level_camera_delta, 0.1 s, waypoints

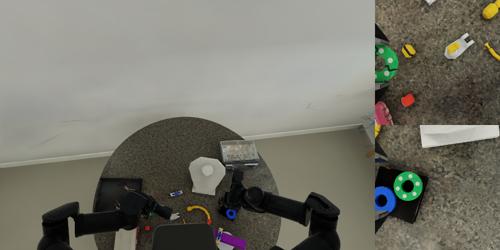R 211 1312 277, 0 100 0, 96 0 -27, 65. L -173 1304 253, 1 100 0, -39 1 -92, 49. Camera 1388, 1 88 48, 100 -1 0

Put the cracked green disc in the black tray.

R500500500500500500501 L478502505500505501457
